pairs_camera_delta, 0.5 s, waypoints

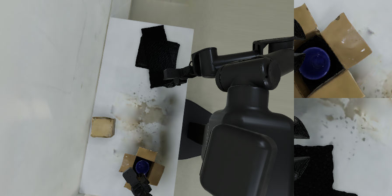R 116 -97 1043, -46 15 87, -13 -99 10, 31. L -48 435 930, -16 7 99, 81 -56 17, 23. Camera 1148, 0 -10 -99

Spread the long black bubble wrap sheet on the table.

R: position x=+10 y=-6 z=+16 rotation rx=+0.3 ry=+3.1 rz=-0.7 grip=-1 | L: position x=-3 y=-3 z=+6 rotation rx=-5.5 ry=+4.3 rz=+2.9 grip=+1
